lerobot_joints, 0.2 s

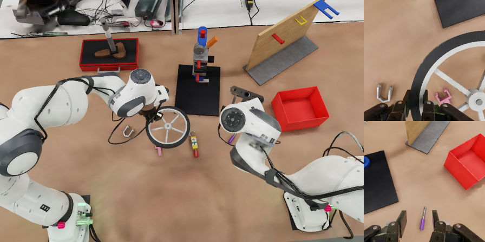R joints 5 -37 52 -147 -4 125 82, 294 -231 278, 44 -30 -85, -48 -88 6, 44. L joints -28 9 -20 -131 7 137 -25, 360 146 140, 0 1 -100, -45 -89 -1, 21. Camera -164 24 1267, 41 -2 -91, -6 -100 -1
{"right_j1.pos": 5.2, "right_j2.pos": -36.8, "right_j3.pos": 52.3, "right_j4.pos": -146.7, "right_j5.pos": -3.7, "right_j6.pos": 124.6, "right_j7.pos": 82.4, "right_grip.pos": 50, "left_j1.pos": -28.3, "left_j2.pos": 8.6, "left_j3.pos": -20.2, "left_j4.pos": -131.1, "left_j5.pos": 6.6, "left_j6.pos": 136.9, "left_j7.pos": -25.4, "left_grip.pos": 24}

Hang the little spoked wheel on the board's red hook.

{"right_j1.pos": 2.6, "right_j2.pos": -36.3, "right_j3.pos": 60.5, "right_j4.pos": -145.3, "right_j5.pos": -4.6, "right_j6.pos": 124.5, "right_j7.pos": 90.2, "right_grip.pos": 50, "left_j1.pos": -30.7, "left_j2.pos": 11.3, "left_j3.pos": -20.9, "left_j4.pos": -126.7, "left_j5.pos": 7.8, "left_j6.pos": 135.0, "left_j7.pos": -32.0, "left_grip.pos": 0}
